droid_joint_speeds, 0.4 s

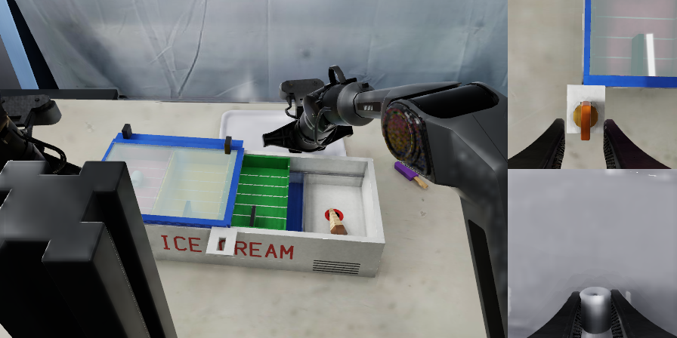R joints 21 133 -93 -14 21 21, 538 -117 40, 58 11 -80, 20 -98 1, 19. L joints -16 75 -50 3 55 -11, 262 238 154, 30 -3 -95, -7 -100 1, 27. Camera -157 -48 592, 75 2 -66, 3 -100 0

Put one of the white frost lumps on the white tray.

[0.00, 0.08, -0.03, -0.04, -0.05, 0.04, 1.00, 0.00, 0.00, 0.00, 0.00, 0.00, 0.00, 0.72]
